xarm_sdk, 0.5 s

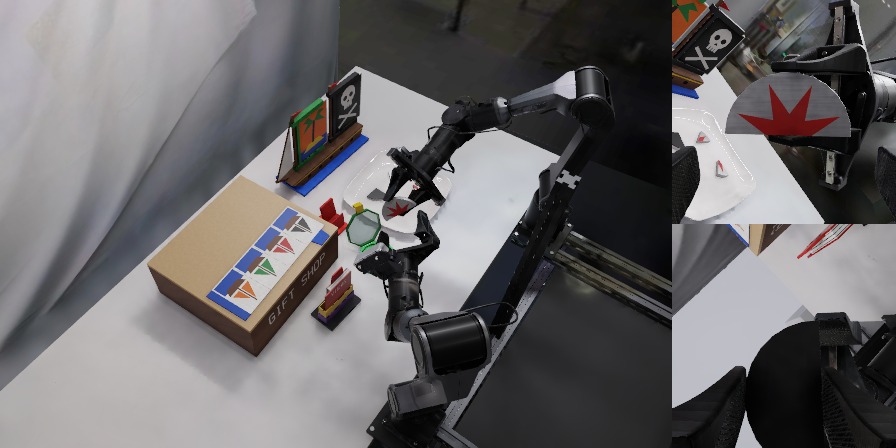R 236 13 254, 8 93 -35, -70 -20 -69, 39. L 198 47 236, 54 -84 3, -58 -34 74, 99. Camera -109 693 1158, 36 -49 -79, -81 -59 0
right.set_servo_cartesian([236.4, 13.1, 253.6, -117.0, 39.5, -22.9])
right.set_gripper_position(332)
left.set_servo_cartesian([198.0, 46.9, 235.9, 87.3, -42.3, 34.4])
left.set_gripper_position(843)

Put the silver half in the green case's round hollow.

right.set_servo_cartesian([229.9, 14.8, 250.0, -116.5, 41.3, -21.2])
right.set_gripper_position(244)
left.set_gripper_position(850)
